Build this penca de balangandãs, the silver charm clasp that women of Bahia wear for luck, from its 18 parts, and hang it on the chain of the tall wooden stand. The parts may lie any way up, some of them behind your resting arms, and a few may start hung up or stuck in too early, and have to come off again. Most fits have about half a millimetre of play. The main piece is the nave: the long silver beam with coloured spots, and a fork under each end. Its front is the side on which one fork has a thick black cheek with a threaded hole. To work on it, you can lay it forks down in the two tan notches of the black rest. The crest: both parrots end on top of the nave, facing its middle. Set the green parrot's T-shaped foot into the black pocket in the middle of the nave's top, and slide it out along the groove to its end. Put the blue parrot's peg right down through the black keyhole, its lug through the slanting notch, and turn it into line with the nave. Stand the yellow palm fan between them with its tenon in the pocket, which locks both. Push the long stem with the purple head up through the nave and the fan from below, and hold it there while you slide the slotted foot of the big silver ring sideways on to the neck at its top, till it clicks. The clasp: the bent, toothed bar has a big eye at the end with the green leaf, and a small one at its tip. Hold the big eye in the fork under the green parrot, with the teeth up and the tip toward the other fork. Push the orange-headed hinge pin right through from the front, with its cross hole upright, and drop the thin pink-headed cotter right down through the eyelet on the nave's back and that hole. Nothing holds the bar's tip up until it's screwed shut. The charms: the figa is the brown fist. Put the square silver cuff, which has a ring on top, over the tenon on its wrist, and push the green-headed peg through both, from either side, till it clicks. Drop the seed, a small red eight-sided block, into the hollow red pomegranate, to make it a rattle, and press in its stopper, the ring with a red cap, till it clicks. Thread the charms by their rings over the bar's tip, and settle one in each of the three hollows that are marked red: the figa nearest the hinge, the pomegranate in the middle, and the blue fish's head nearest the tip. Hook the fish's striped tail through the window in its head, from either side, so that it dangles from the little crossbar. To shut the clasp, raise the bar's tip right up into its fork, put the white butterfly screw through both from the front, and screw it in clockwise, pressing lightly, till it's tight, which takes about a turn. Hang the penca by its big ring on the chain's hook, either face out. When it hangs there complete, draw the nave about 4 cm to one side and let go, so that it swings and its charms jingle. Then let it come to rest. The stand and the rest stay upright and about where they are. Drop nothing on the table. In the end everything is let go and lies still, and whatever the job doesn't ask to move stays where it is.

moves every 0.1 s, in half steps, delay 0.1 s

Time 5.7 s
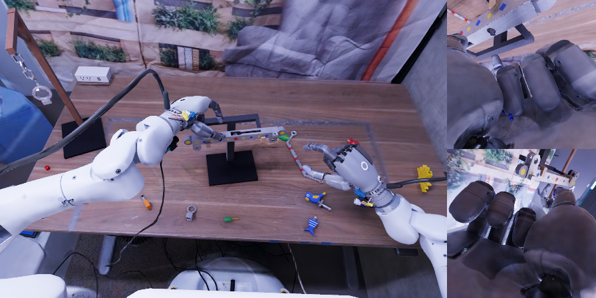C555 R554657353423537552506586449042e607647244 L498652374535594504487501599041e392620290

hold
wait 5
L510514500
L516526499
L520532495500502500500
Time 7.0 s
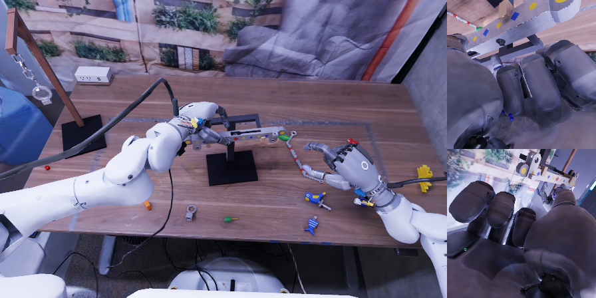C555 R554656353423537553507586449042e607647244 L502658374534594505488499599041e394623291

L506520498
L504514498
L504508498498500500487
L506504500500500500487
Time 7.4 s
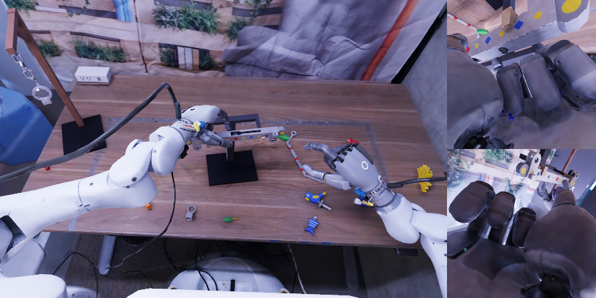C555 R554656353423537553507586449042e607647244 L503660374534594504488500599037e395624291

L506502502500500500489
L504500502500500500495
L502500502500500500493
hold
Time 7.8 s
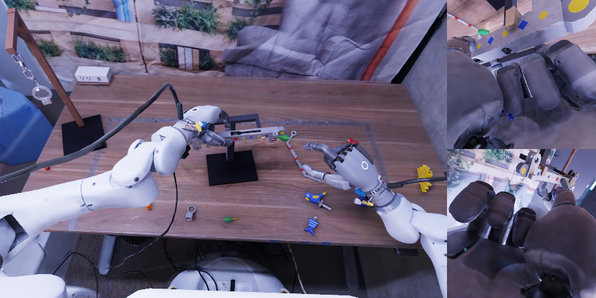C555 R554656353423537553507586449042e607647244 L504661374534594504488500599020e396625292

L500500502500500500482
L502500500500500500484
L502500500500500500484
L500500500500500500484
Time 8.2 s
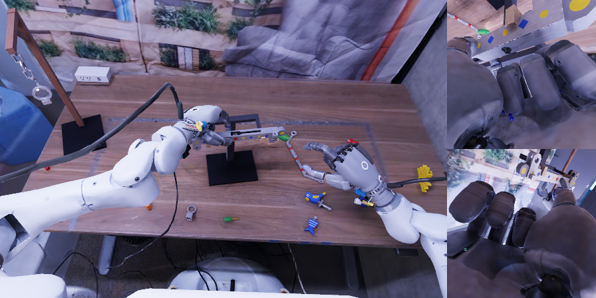C555 R554656353423537553507586449042e607647244 L504661374534594504488500599018e396624292

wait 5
L500494500
L500486500
L500478500
L502472500
L502470502
L502472502
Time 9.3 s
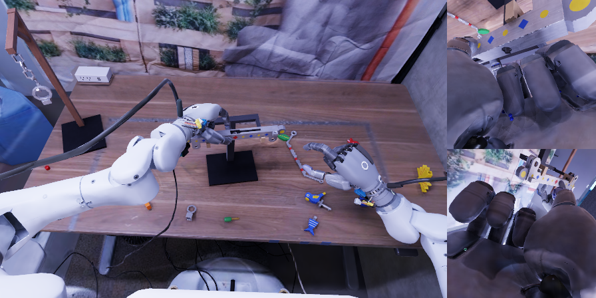C555 R554656353423537553507586449042e607647244 L504658374534594503488501599018e396623293

L500472504
L500472504
L500478504
L500486504
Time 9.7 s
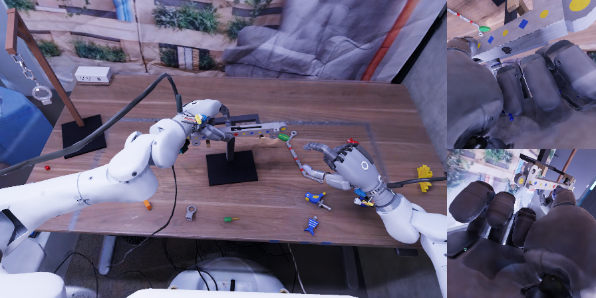C555 R554656353423537553507586449042e607647244 L504655374534594503488501599018e396622294

L500492502
L500492502
L500494502
hold
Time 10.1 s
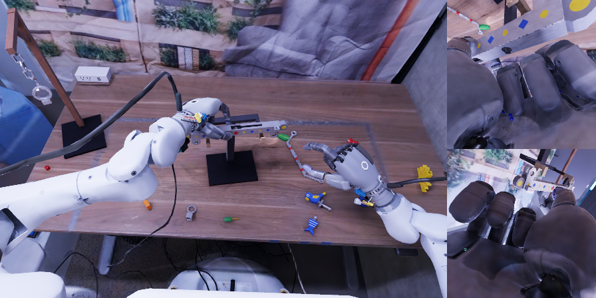C555 R554656353423537553507586449042e607647244 L504654374534594504488500599018e396622294

hold
hold
L499484474498516498490
L498468450496532498490
L489462444496536498490
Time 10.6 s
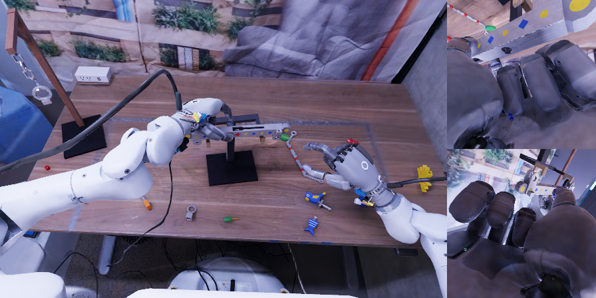C555 R554656353423537553507586449042e607647244 L505651370536593499497502600018e393619292

L484464451498536500490
R485484479507494488500 L484472455498536502490
R470468459517490475500 L482478463498534504490
R476474467513492481500e509492478 L487488481498520502490
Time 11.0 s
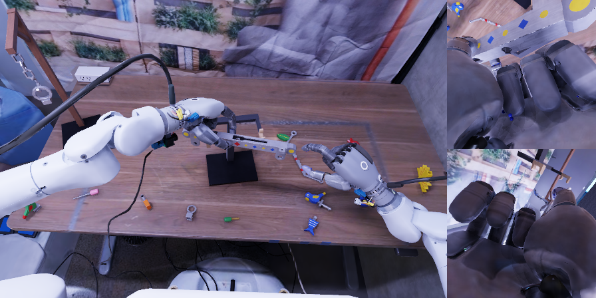C555 R552654351424539552513587453042e608646243 L505645358534593487524504597018e385610285

R474476465513490481500e507492480 L489488484500522502490
R466472457517488473500 L493488472500532504490
R460462452521486469500 L493488472502538506490e506508510
R460466454521486467500 L493490478504536508490e513516519
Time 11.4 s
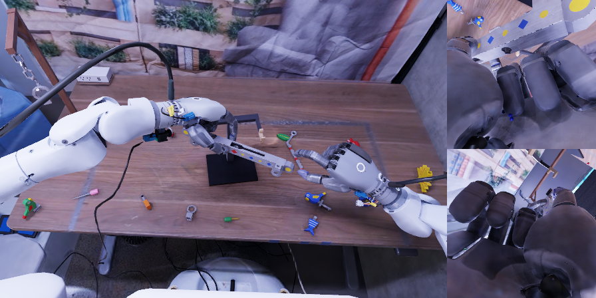C555 R546648344428546552531588465042e611643239 L503642352528594481544505590018e384607284

R460472458521486467500 L497494480504536508490
R460472462523486469500 L497498480504536508490
R461478468521486469500 L499502486506536508490
R461480470521486467500 L499506488508536510490
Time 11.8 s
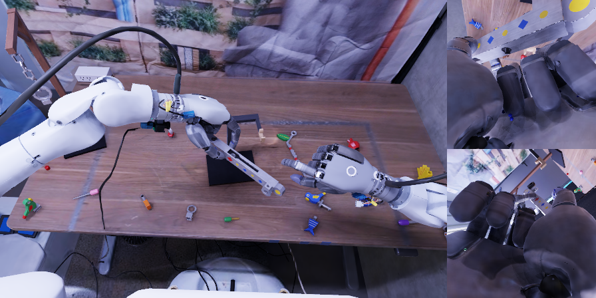C555 R538642336434554552553583482042e615638237 L502642347516596478565506575018e387610289

R459484474523486467500 L502510492511536512490
R459484476523486469500 L502514496511536512490
R459488478521486469500 L502520502513534511490
R459488480523486467500e525454527 L502526506515534511490
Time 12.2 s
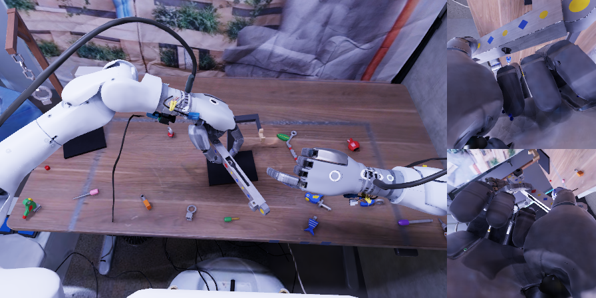C555 R531640331442560555571570499042e618632240 L501644345502599484582507557018e394611297

R457494484523484467500e526450535 L502530508517532513490
R457500486521484467500 L502532508517532513490
R458504492521486467500 L504518504508520508490
R456502494521486469500 L504504502502506502490
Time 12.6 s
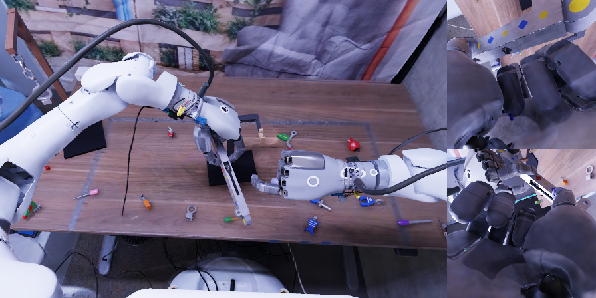C555 R523639329451564559585551515042e622624247 L500650346491600496591510539018e401612305

R456506496521484469500
R456510500521484467500
R456516504523484467500
R456516504521484469500
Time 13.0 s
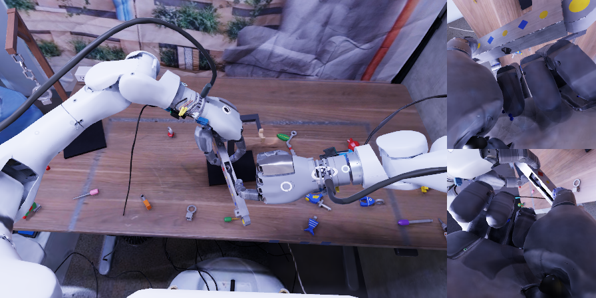C555 R515641330460565565592527529042e623616259 L501650346491600496592510538018e402612306

R470508501513488481500
R478508507508492492500
R485516513504496494500
R484516511e495490524
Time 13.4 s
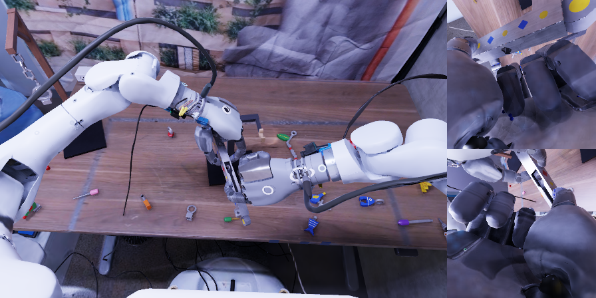C555 R510643331464564568592513537042e621615270 L501650346491600496592510538018e402612306

R486512511502498496500e501482516
R492514510
R492514508
R492512510500500498500
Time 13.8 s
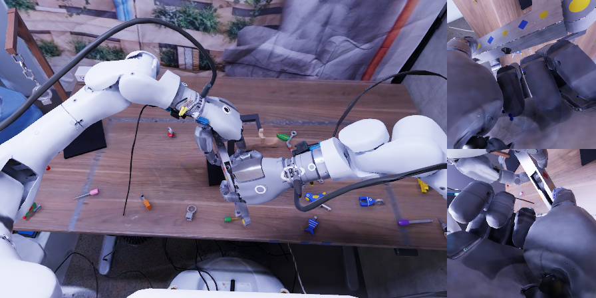C555 R508645333464564568592510538042e620614273 L501650346491600496592510538018e402612306

R492512510500500496500e497492516
R492508506e499486512
R498506502
hold
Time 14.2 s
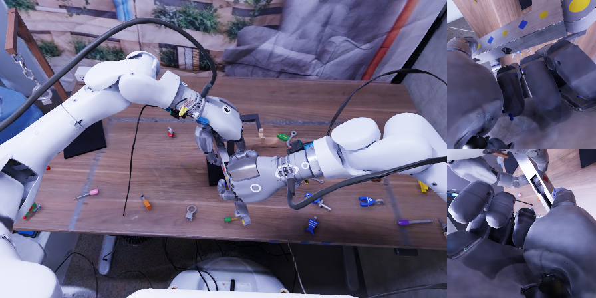C555 R506647335465564569592508539042e619613276 L501650346491600496592510538018e402612306

hold
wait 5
R495506514502498500500
R491510524
R489510525
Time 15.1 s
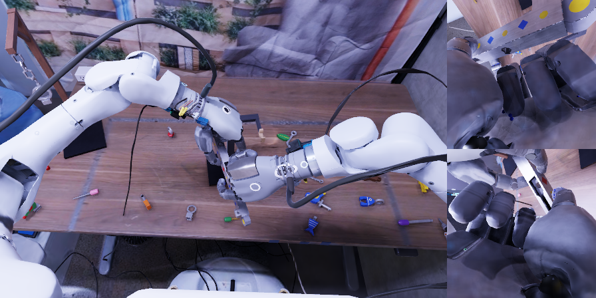C555 R506648336465564569592508539042e618614277 L501650346491600496592510538018e402612306

R491506514
R493506512e498496506
R494508510e500494504
R497510512
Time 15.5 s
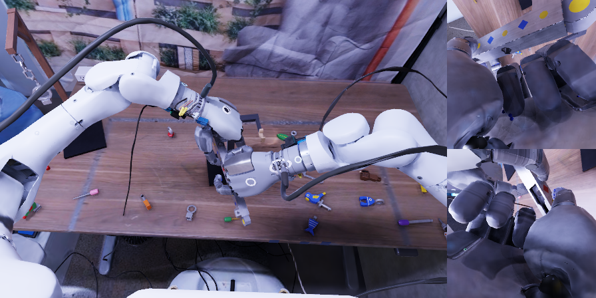C555 R504650340465564569592508539041e616615279 L501650346491600496592510538018e402612306

R496510510
R494506504500500502487
R496506500500500502487
R498508498500500500490
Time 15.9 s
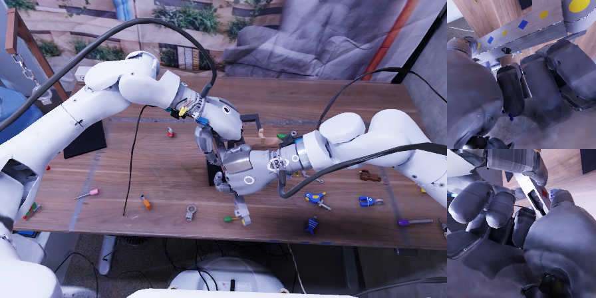C555 R503651341465563569592509539030e616615280 L501650346491600496592510538018e402612306

R500506496
R500504496500500500493
R500504496
R500502498500500500483
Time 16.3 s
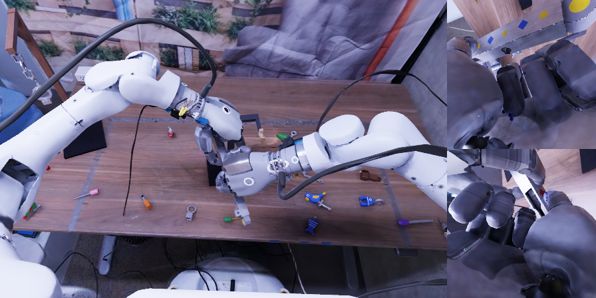C555 R503652341465564569592509539019e616616280 L501650346491600496592510538018e402612306

R500502498502500500484
R498502498502500500484
R500502498500500500484e502492500
Re502490502
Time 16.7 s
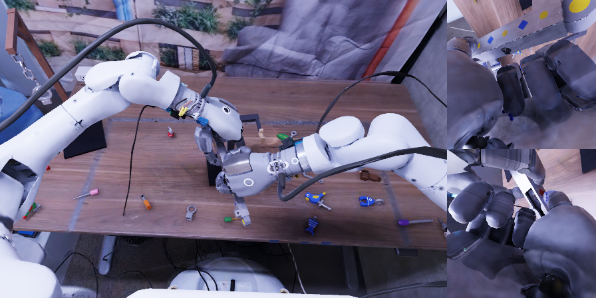C555 R503652341465563569592509539019e616616279 L501650346491599496592510538018e402612306

hold
hold
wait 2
L502500500500500500514
hold
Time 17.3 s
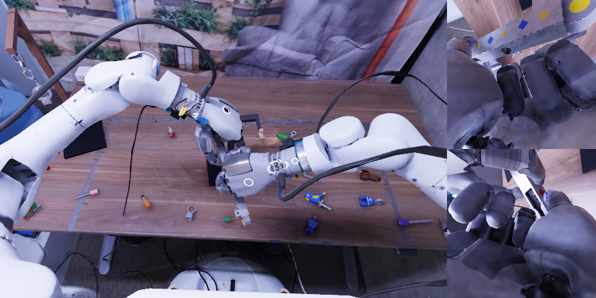C555 R503652341465563569592509539019e617615279 L501650346491599496592510538018e402612306

hold
R496494502 L500500500500500500492
R496494502 L500500500500500500491
R498494502
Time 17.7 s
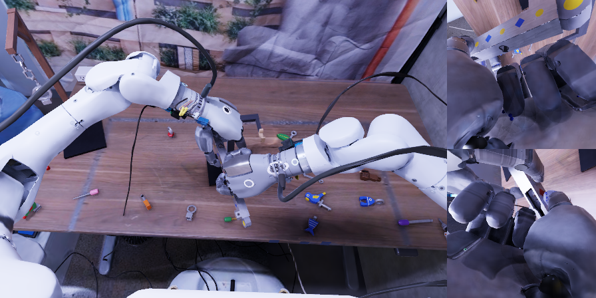C555 R503653340465564569592509539019e617615279 L501650346491600496592510538022e402612306

R498496502
R498496502
R498496502
L498500502500500500509
L496500504500500500509
L496498506500500500513
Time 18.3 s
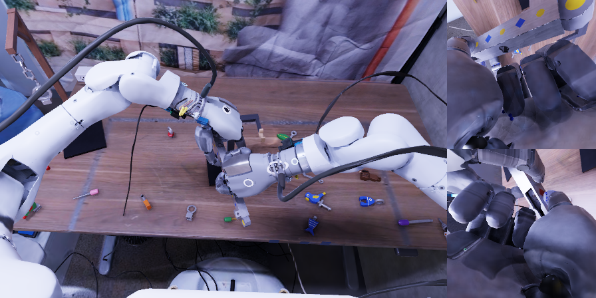C555 R503652341465563569592509539019e617615279 L501650347491600496592510538024e402612306

L496498506500500500510
L498486504500500502505
L500474502
L504446504
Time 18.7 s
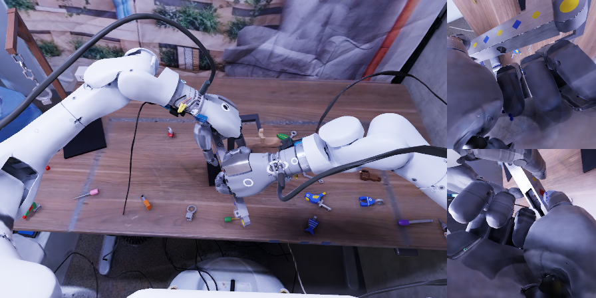C555 R503652341464563569592509539019e617615279 L500648347491599496592510538034e402611306

L506428504
L506450504
L502480504
hold
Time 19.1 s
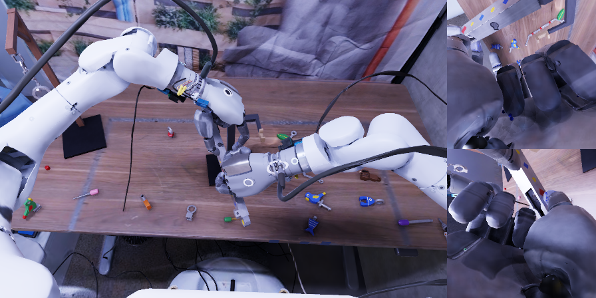C555 R503652341465563569592509539019e617615279 L501639348491599496592510538034e402606308

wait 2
L470502497500490494500
L440502495502478490500
L428506497500474492500
L426508495500474492500
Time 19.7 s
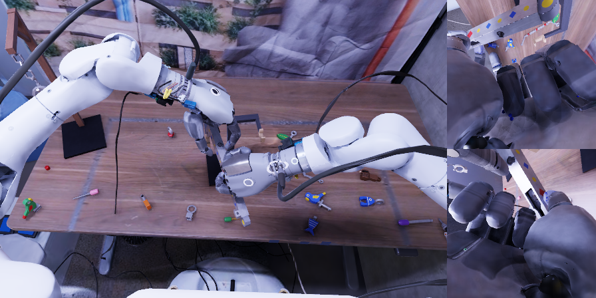C555 R503652341465563569592509539019e617615279 L495638347496600496589505546034e395606301

L424506493499472488500
L428510493500476492500
L426514493498476492500
L424512491498472490500
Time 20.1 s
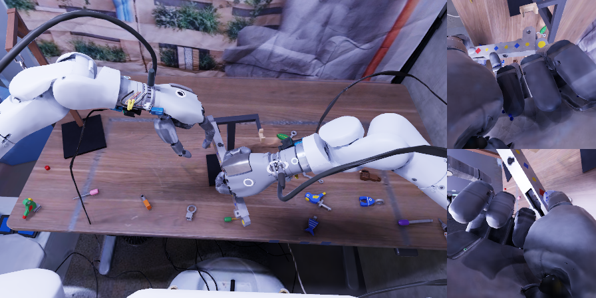C555 R503652341465563569592509539019e617615279 L483638347505600497580498560034e383601284

L426514491498474494500
R500494506498512500490 L423518489498476494500e482490409
R501488514496522500490 L423520489498474490500
R499484512496522502490 L423520489497472488500e496582404
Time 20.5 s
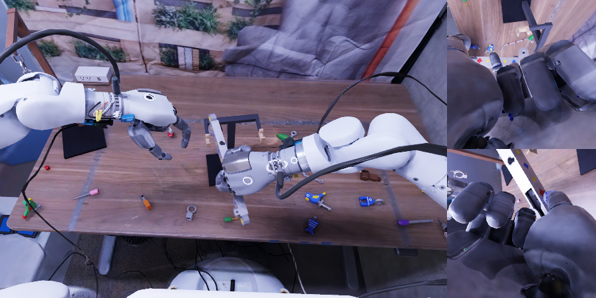C555 R504652342469564570594509533019e617615279 L471638346511599498570493571034e377596269

R497484512494522502490 L407522488497466484500e503626388
R497482514494524502490 L389524487497458482500e510648371
R497482514496522502490 L381524489497456482500e514632371
R497484512496522502490 L375528490497454480500e520608373
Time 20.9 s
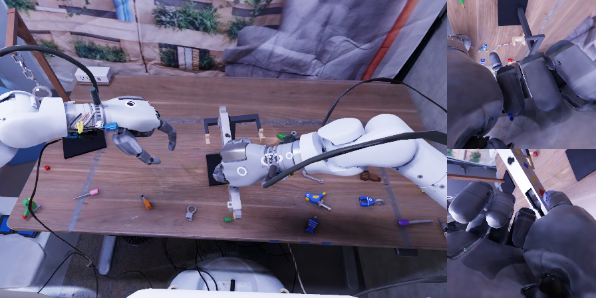C555 R504649346481567572598511515019e616615280 L462640345518598501560489579034e378610257

R495486512494524502490 L393530489497460482500
R494488510496520502490 L427524489497472486500
R494490510496520502490 L434522491497474488500
R494490510494524502490 L428524493499474488500
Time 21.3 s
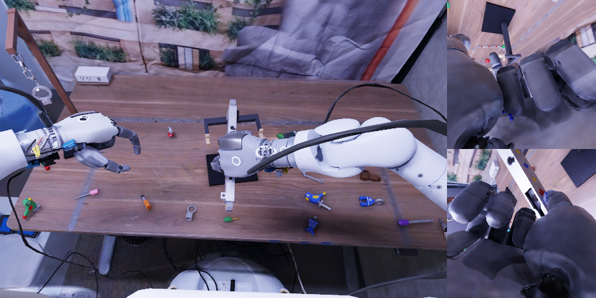C555 R505646349493569572599513498019e615615282 L444644344528596505538484591034e382625238

R492490510494522502490 L432524493499476488500
R492492508494522502490 L432526493499474488500
R492492510494524502490 L430528493499472488500
R492492508496520502490 L432528493499474488500
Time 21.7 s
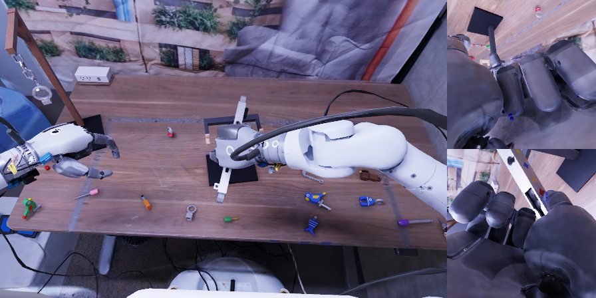C555 R505645352505572569597513479019e613617284 L431649343534594511520482596034e387631228

R492494508496520504490 L434530493499476488500
R492496510494522504490 L430532493499474488500
R492498508494522502490 L432532491499474488500
R490498508494522502490 L434532491499474488500
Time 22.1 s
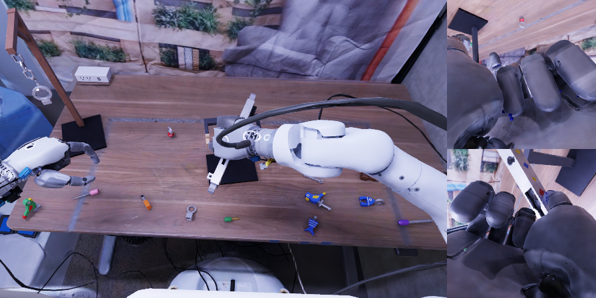C555 R505644356515574565592514462019e609619287 L418654342539590517502480598034e392635221

R490496510494522502490 L432534491499474488500
R492496510494520502490 L432534493498476490500
R495496512494522502490 L432536493498476490500
R495498514494524502490 L432536493499474488500
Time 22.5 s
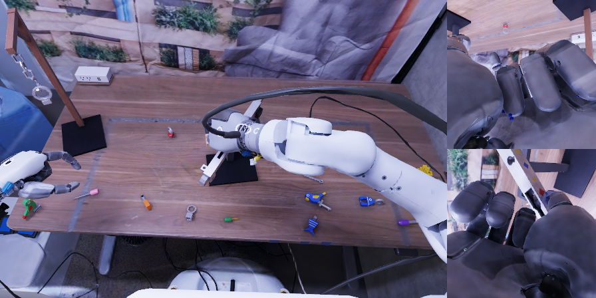C555 R505643358525577558584513447019e604622291 L405659341542587524484481597034e397638216

R493500512496522502490e479488527 L432538491499474488500
R493502512496522502490e483478529 L432540491499474488500
R497500514496522500490 L432540493499474488500
R495502512494522500490 L432540493499474488500
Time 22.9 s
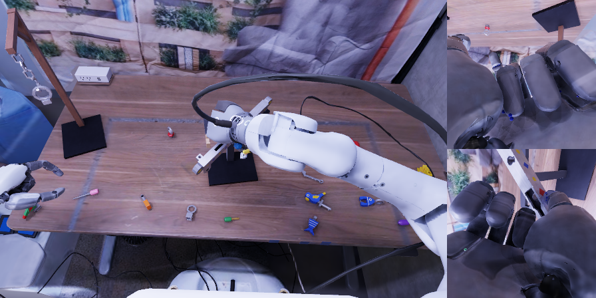C555 R505643362533580550573512433019e600621296 L392666340544584532466483593034e401641213

R495504514494522502490 L434540493500476490500
R493504514494522502490e492436538 L434542495500476490500
R497502516496522500490e498402544 L434542495499474488500
R501498512500514496490 L458528496500484492500
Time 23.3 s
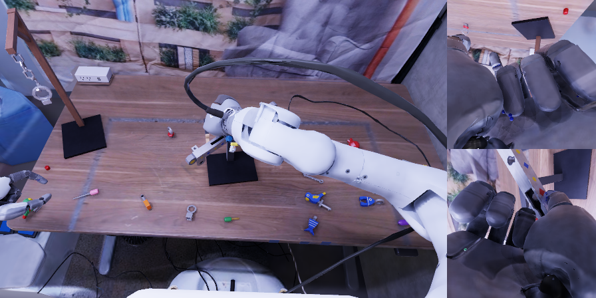C555 R505644364539583540560510421019e595616302 L379674339545580539450486586034e404644213

R503502512500514498490 L460530496500484492500
R499508512496518500490e483428529 L450536498502480492500
R501506516496522500490e475412533 L440548495500476490500
R501500514500514498490 L462534496500486492500
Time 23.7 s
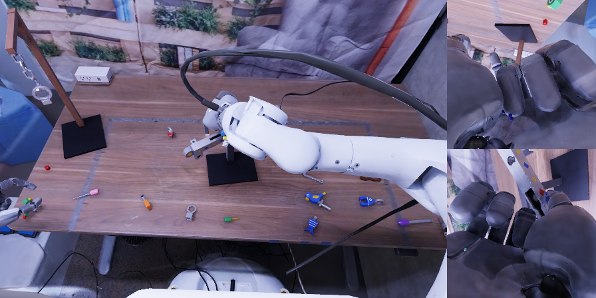C555 R505645366543585532549507413019e593602308 L370681339544578545439489578034e407647214

R501502512500512496490 L462532498500486492500
R501510512496518498490e467442522 L452538498502482492500
R501508518496522500490 L442550497500478490500
R503500516500514498490 L462538498500484492500
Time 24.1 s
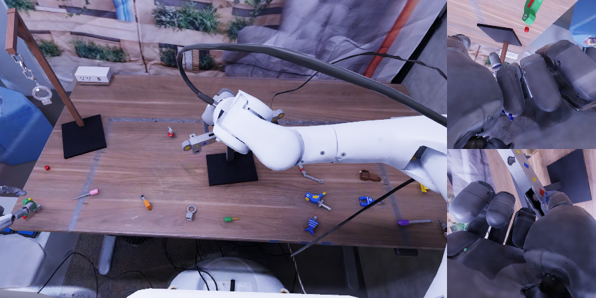C555 R505647368546585525540505408019e589592312 L362686338542575550431492571034e408649217

R501506512498514498490e469460513 L462534498500484492500
R501510512496520500490e461456514 L456540498500482492500
R501506518498520500490 L452546496500482490500
R501504516498514500490 L462536498500486492500
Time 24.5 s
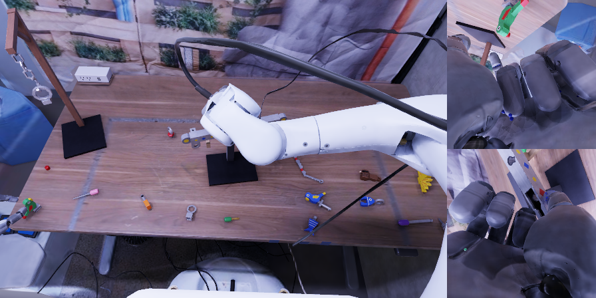C555 R505648371549586515526503403019e581584315 L351695337540573556421497561034e409651220

R500512510498510500490 L474530505500490494500
R500516508498508500490e474472505 L484526511500492496500
R500518504498508498490e474468503 L490526510500494498500
R502508510502506498490 L492520508500496498500
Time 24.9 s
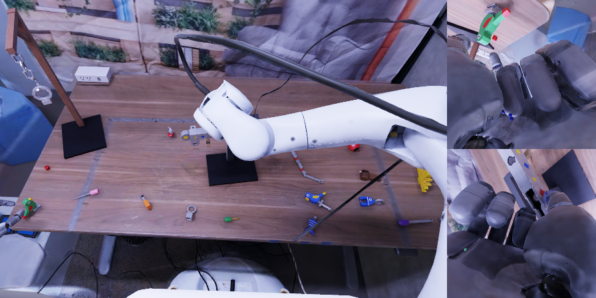C555 R505651373549587509518500402019e577581316 L346701338538571559417500555034e408652225

R502508508 L494518506500496498500
R502512504500504500490e486478501 L494514508
R500514502e480472501 L496514506500496498500
R502506506502502498490 L496514506
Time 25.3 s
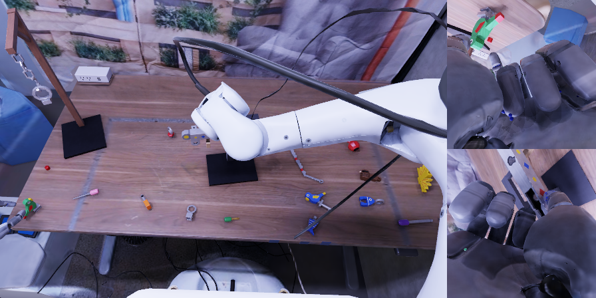C555 R505653373549587507515500401019e574579317 L345704339538571560415500553034e408653227

R502506506502504498490 L496514506500496498500
R502506502e488486501 L498510504
Re492486500 L500504502
R500496504 L502504500
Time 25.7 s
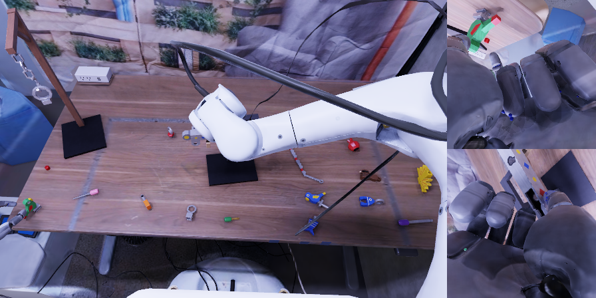C555 R505654374550587506512500401019e571576317 L344705340537570561414501551034e409653229

L502504500
hold
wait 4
R502504500498498500490
R502508500496498498490
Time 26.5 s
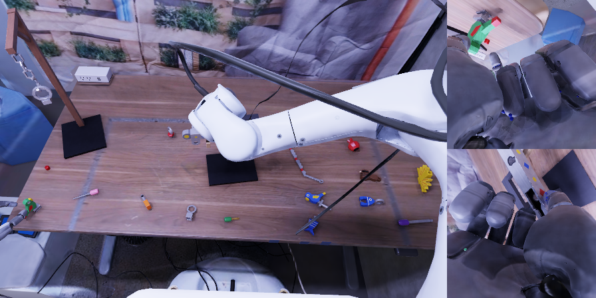C555 R505654374550586507513501401019e571575317 L344706340537570561414501551034e409653229

R502512500e494484498
R500512498e490482498
R502508502
R502510500
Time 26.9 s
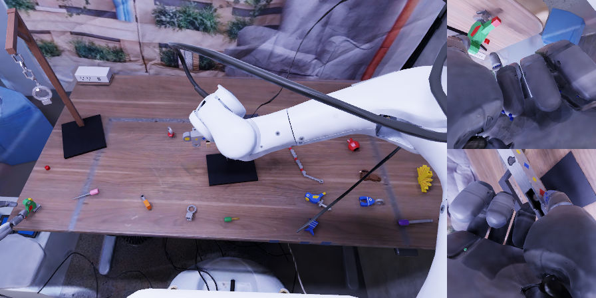C555 R505656374550586506514499401019e570573317 L344706340537570561414501551034e409653229

R500512498
R500510498e492488498
R500508498e492484498
hold
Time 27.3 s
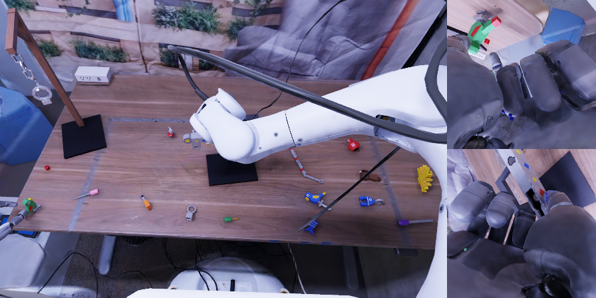C555 R505658374550586506513499401019e569573317 L344706340537570561414501551034e409653229

R500504500
R500506498
R500510498
R500516498
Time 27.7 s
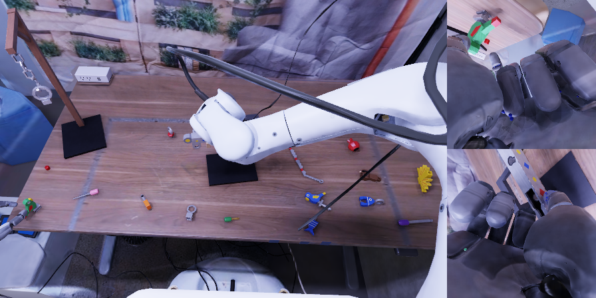C555 R505658374551586506514499401019e568572317 L344706340537570561414501551034e409653229

R500516498
R502512500
hold
Re498492498
